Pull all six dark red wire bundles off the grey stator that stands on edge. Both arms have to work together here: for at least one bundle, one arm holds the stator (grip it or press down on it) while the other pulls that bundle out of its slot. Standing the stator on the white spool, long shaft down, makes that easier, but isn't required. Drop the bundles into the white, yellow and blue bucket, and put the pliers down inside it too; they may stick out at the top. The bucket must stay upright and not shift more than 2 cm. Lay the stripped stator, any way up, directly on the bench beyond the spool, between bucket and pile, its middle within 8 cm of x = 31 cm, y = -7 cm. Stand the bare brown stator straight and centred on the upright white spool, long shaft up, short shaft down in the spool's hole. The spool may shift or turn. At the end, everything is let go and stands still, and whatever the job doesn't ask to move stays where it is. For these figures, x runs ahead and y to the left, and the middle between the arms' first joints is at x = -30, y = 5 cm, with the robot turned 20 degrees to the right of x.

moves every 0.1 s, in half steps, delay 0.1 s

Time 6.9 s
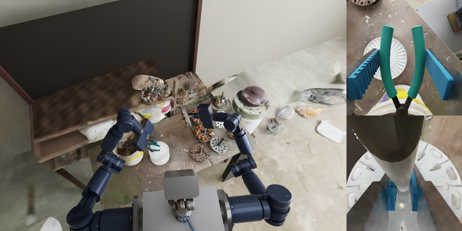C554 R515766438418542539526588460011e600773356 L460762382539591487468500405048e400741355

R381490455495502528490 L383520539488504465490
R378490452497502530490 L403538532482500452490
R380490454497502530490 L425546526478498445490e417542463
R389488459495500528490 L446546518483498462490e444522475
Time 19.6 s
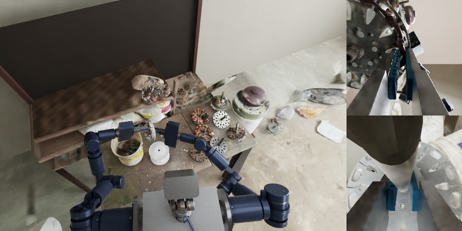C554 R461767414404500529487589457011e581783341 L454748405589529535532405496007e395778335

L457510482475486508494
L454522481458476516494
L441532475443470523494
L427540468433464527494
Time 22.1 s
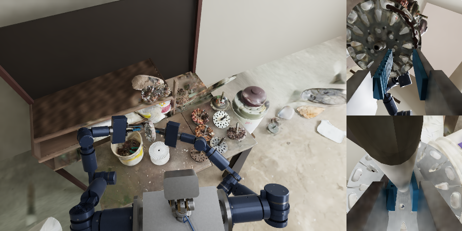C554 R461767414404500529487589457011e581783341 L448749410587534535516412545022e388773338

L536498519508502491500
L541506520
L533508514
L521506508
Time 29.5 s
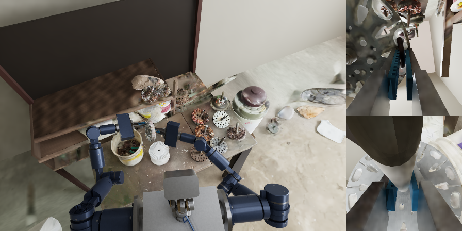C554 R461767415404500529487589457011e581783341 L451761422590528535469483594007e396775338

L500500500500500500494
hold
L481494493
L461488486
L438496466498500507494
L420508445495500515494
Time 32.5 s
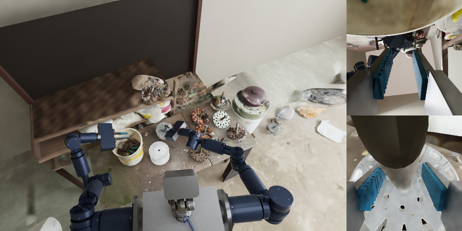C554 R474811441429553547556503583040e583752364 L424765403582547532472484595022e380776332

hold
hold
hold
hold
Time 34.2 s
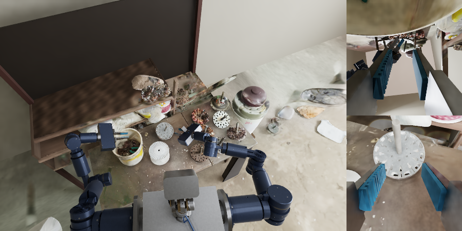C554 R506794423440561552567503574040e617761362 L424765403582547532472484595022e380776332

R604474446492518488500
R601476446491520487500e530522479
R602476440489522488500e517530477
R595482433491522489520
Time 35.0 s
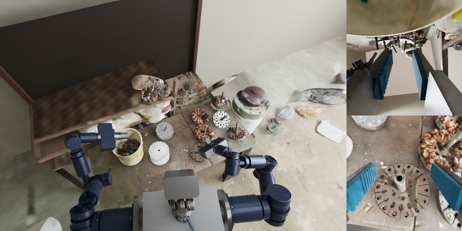C554 R544788393467575557586499552060e627766355 L424765403582547532472484595022e380776332

R513514457497506497500
R506506479
R502502496
hold
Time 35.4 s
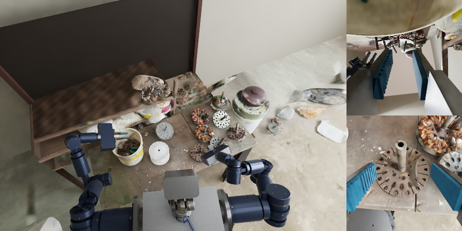C554 R546790388469576557587498549060e624771353 L424765403582547532472484595022e380776332

hold
R489518512498502501479
R478536527498502501479
R476548537498502501494
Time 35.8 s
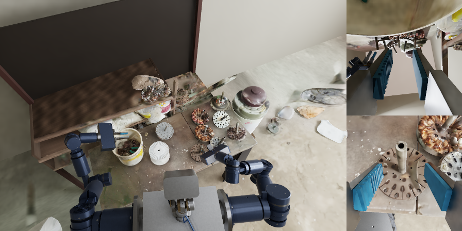C554 R543793391469576557588499548041e624772352 L424765403582547532472484595022e380776332

R476558542
R482546534
R489532523
R494516511
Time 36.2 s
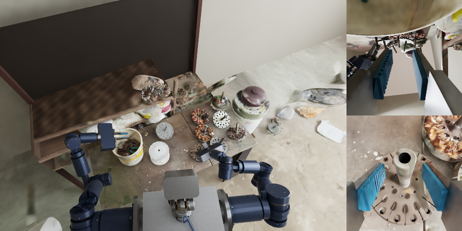C554 R539803398469576557588500548041e624774350 L424765403582547532472484595022e380776332

R498504501
hold
hold
R500500500500500500460
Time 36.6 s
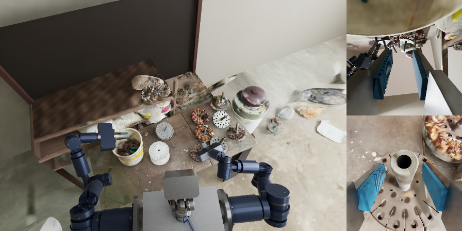C554 R539803398469577557588500548041e624775350 L424765403582547532472484595022e380776332

R500500500500500500460
R500500500500500500477
R500500500500500500486
R500500500500500500486
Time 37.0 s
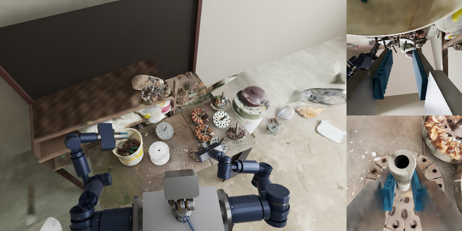C554 R539803398469576557588500548015e624774351 L424765403582547532472484595022e380776332

R500500500500500500486
R500474500
R500448500
R497414500500492500490
R496384501501486502490
R460402503503486503490
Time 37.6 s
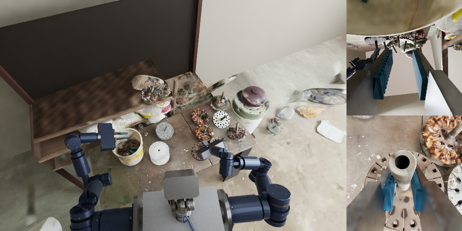C554 R540788398467578554585500552014e619768356 L424765403582547532472484595022e380776332

R426434504503486500490e414480530
R395458502501486502490e390494517
R374474502500486503490
R374480502500486500490
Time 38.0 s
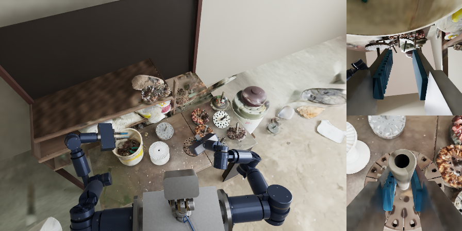C554 R519778399461577551579500561014e602763362 L424765403582547532472484595022e380776332

R384482504500488500490e400488495
R415486503501490502490e419506483
R442490498500494503490
R473494500
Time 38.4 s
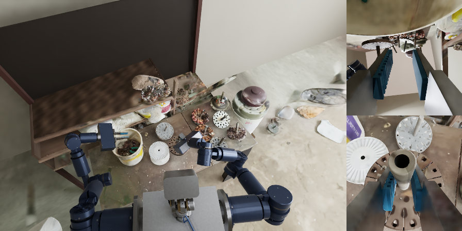C554 R500775399458577548575500566015e587760361 L424765403582547532472484595022e380776332

R494496500e489506494
Re492506494
hold
hold
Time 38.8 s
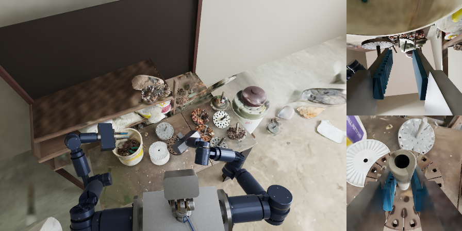C554 R499775399457577548574500567015e584760361 L424765403582547532472484595022e380776332

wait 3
R475500498500494500490
R448500495500490500490
R414498490499482498490e437490483
R387496487500476497490e422480478
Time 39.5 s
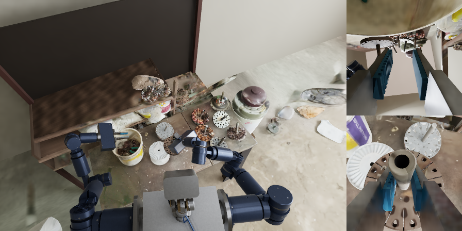C554 R489775399454577544569499573014e578758360 L424765403582547532472484595022e380776332

R390496484500478500490
R404500488499478498490
R441510490500488500490
R472520495
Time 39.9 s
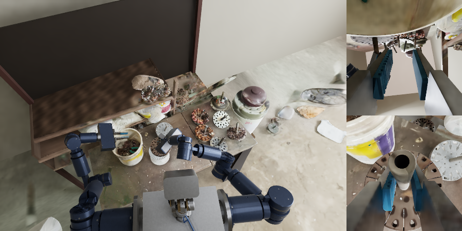C554 R469775396448577537558499582015e567753357 L424765403582547532472484595022e380776332

R492514499
hold
hold
hold
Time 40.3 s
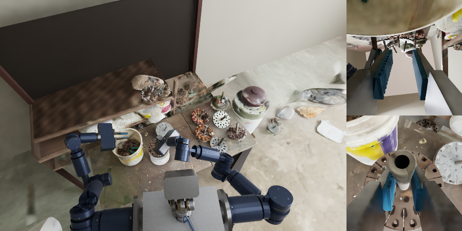C554 R468777396449577537558499582015e566754356 L424765403582547532472484595022e380776332

R500506497499498498490
R500512494
R500518497
R500524500
R500516500
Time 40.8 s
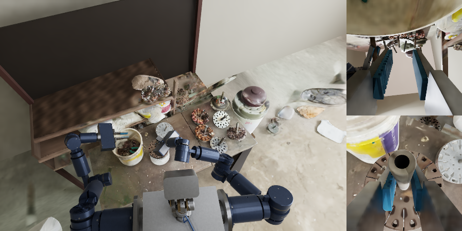C554 R468781395448578536557500582015e566755355 L424765403582547532472484595022e380776332

R500506500
hold
hold
hold
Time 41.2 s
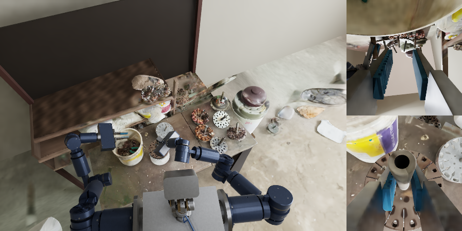C554 R468782395449578536557499582015e567756355 L424765403582547532472484595022e380776332

R500508500
R500516500
R500516500
R500516500
R500510500498498501536
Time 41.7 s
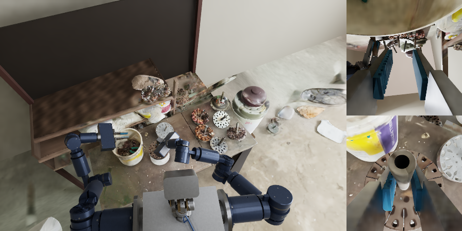C554 R468785395449578536557500582015e567758355 L424765403582547532472484595022e380776332

R500504500500498500536
R502502499500500500524
Re505496506
Re505494506
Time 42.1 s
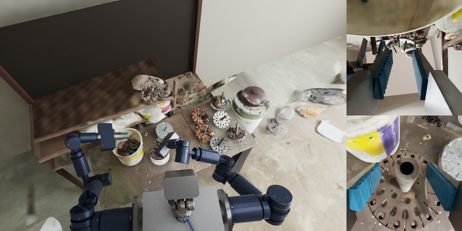C554 R467784395447577536556500583050e567758355 L424765403582547532472484595022e380776332

hold
hold
hold
R506476492
R511450485
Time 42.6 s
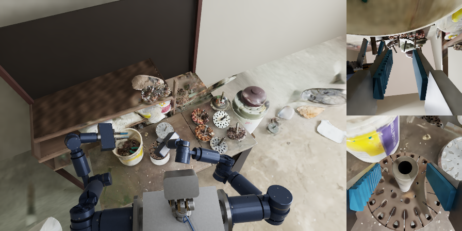C554 R468783394447577536556500583050e568756356 L424765403582547532472484595022e380776332

R523424480
R533406477
R531426484
R525452492
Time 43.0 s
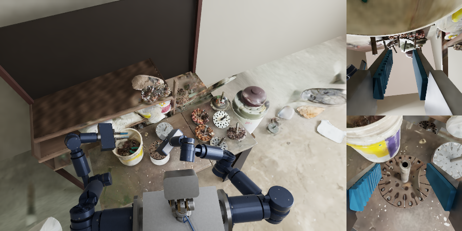C554 R474765391447577537556499583050e568751359 L424765403582547532472484595022e380776332

R513476497e494496500
R502494499
hold
hold
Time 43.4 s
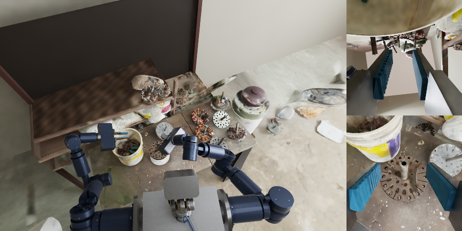C554 R475763390447577536557500582050e568749359 L424765403582547532472484595022e380776332

hold
hold
hold
hold
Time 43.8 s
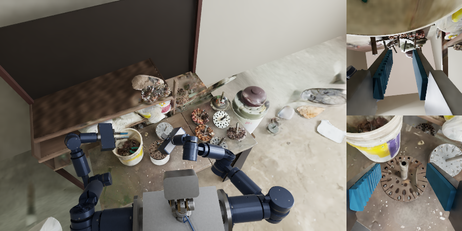C554 R475763390447577536557500582050e568749359 L424765403582547532472484595022e380776332

hold
hold
hold
hold
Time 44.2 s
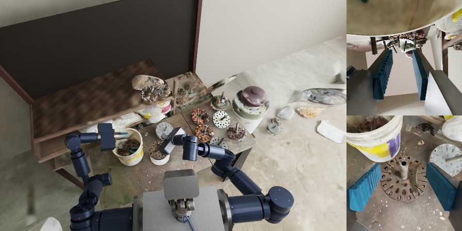C554 R475763390447577536557500582050e568749359 L424765403582547532472484595022e380776332

hold
hold
hold
hold
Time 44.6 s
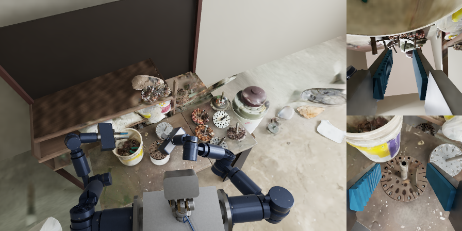C554 R475763390447577536557500582050e568749359 L424765403582547532472484595022e380776332

done
